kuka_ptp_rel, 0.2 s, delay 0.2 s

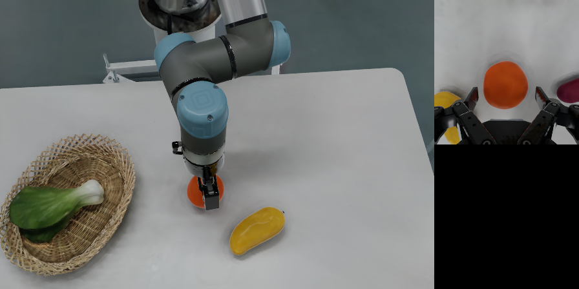R joints 133 -112 -106 -52 89 98, 508 291 64, 0 0 -100, -82 -57 0, 88. Camera 855 461 973, -43 -18 -89, -39 92 0

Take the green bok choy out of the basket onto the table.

PTP_REL {A1 -0.03, A2 -0.10, A3 0.09, A4 -0.03, A5 0.00, A6 -0.03}
GRIP(73.7)
